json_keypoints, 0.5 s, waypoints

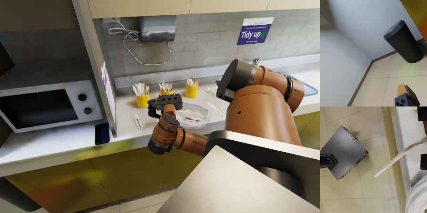R 533 -507 98, -1 20 -98, -9 98 20, 5, tips -97 -86 136, -83 -95 138, -51 -98 129, -37 -90 43, -19 -109 34. L 565 510 -243, 86 31 -41, 31 -95 -8, 151, tips -95 46 167, -183 208 116, -160 232 110, -37 90 43, -18 109 35. Base. Head -45 38. Camera 77 -41 686, 56 -55 -61, -71 -71 -1
{"right": {"points": [534.2, -529.9, 215.4, 533.9, -518.6, 95.3, 531.6, -494.4, 100.1], "thumb": [-97.3, -85.9, 135.7], "index": [-83.2, -95.1, 137.9], "middle": [-51.0, -97.8, 129.5], "ring": [-37.0, -90.1, 43.1], "little": [-19.0, -108.8, 34.1]}, "left": {"points": [462.1, 472.4, -193.7, 591.1, 428.9, -250.0, 538.4, 591.1, -236.2], "thumb": [-95.0, 46.0, 167.0], "index": [-183.0, 207.6, 115.5], "middle": [-160.3, 232.3, 110.1], "ring": [-36.7, 90.5, 43.1], "little": [-18.4, 109.0, 34.7]}, "base": [0.0, 0.0, 0.000], "head": [-0.787, 0.662]}

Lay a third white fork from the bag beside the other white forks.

{"right": {"points": [633.0, -468.9, 165.4, 632.3, -440.9, 48.0, 630.1, -418.1, 56.0], "index": [-83.5, -95.3, 137.8], "middle": [-51.0, -98.0, 129.6], "ring": [-36.8, -90.2, 43.8], "little": [-19.1, -109.1, 34.4]}, "left": {"points": [462.0, 472.5, -193.8, 591.1, 429.0, -250.0, 538.3, 591.1, -236.3], "thumb": [-94.2, 46.1, 166.9], "index": [-182.9, 207.5, 115.6], "middle": [-159.9, 232.0, 110.5], "ring": [-36.8, 90.5, 42.8], "little": [-18.7, 109.2, 34.1]}, "base": [0.0, 0.0, -0.001], "head": [-0.785, 0.661]}
